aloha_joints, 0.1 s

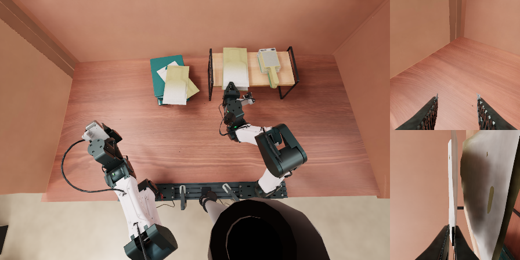R joints 26 107 43 61 30 91, 465 -124 186, 100 -9 -5, -5 0 -100, 5. L joints 34 44 23 4 -1 0, 256 429 223, 78 56 -28, 58 -81 0, 39. Camera 16 35 900, 31 1 -95, -2 -100 -2
[0.591, 0.760, 0.405, 0.073, -0.023, -0.006, 0.43, 0.453, 1.863, 0.744, 1.066, 0.527, 1.590, 0.06]

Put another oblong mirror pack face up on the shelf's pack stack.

[0.591, 0.760, 0.405, 0.073, -0.023, -0.006, 0.43, 0.448, 1.780, 0.802, 0.799, 0.507, 1.652, 0.26]
